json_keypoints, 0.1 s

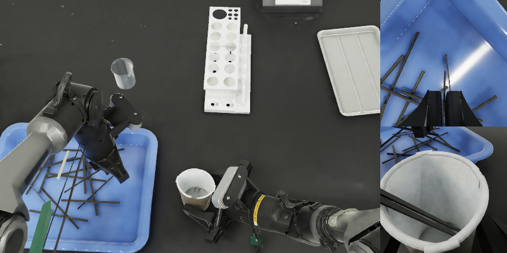R 311 22 44, 37 83 -41, 91 -41 -2, 54. L 363 205 60, 0 0 -100, -76 -65 0, 1. Camera 5 -3 862, 48 5 -87, 4 -100 -4
{"right": {"points": [266.6, -77.9, 92.4, 277.7, 37.6, 44.3, 345.0, 6.9, 43.1]}, "left": {"points": [363.2, 204.9, 180.1, 355.0, 198.3, 60.1, 370.8, 212.0, 60.1]}}

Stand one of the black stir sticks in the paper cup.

{"right": {"points": [266.5, -78.0, 92.3, 277.7, 37.4, 44.2, 344.7, 6.9, 42.9]}, "left": {"points": [361.9, 203.1, 182.3, 355.7, 196.7, 62.2, 370.8, 209.8, 62.4]}}
